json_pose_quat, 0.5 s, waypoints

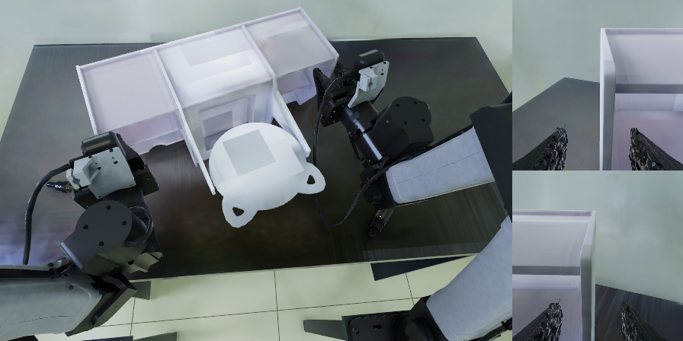R 445 -184 166, 93 35 6, 35 -94 1, 40. L 308 192 161, 93 36 -2, 36 -93 -3, 43. Camera 54 -1 567, 44 -8 -90, -8 -100 5
{"right": {"position": [0.445, -0.184, 0.166], "rotation": [0.129, -0.676, -0.125, -0.715], "gripper": 0.040}, "left": {"position": [0.308, 0.192, 0.161], "rotation": [0.137, -0.703, -0.118, -0.688], "gripper": 0.043}}

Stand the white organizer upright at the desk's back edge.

{"right": {"position": [0.450, -0.185, 0.161], "rotation": [0.116, -0.684, -0.117, -0.710]}, "left": {"position": [0.312, 0.189, 0.167], "rotation": [0.120, -0.698, -0.121, -0.695], "gripper": 0.042}}
